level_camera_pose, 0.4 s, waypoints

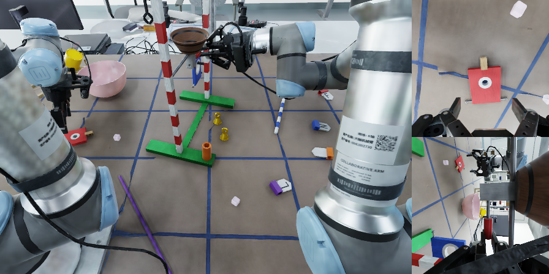R -20 330 681, -92 26 28, -24 -97 8, 14. L -478 512 542, -21 97 -9, 30 -3 -95, 88. Camera 579, -1 73 68, 100 2 0
R495583420408526528476403508014 L381628386479597491530497405088

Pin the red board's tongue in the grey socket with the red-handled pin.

R495583420408526529475403508000 L378627384476597491533500406087
